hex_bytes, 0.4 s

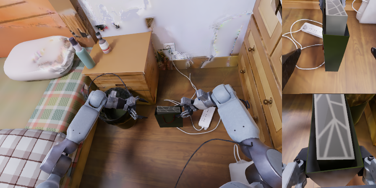R -25 873 428, -82 58 6, 7 0 100, 48. L -173 817 439, 83 55 -6, -7 -1 -100, 101. Camera 1186, -21 81 55, 97 26 0

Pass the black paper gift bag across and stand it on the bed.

7F77F78018057F6805F2E80C80395F800800800000
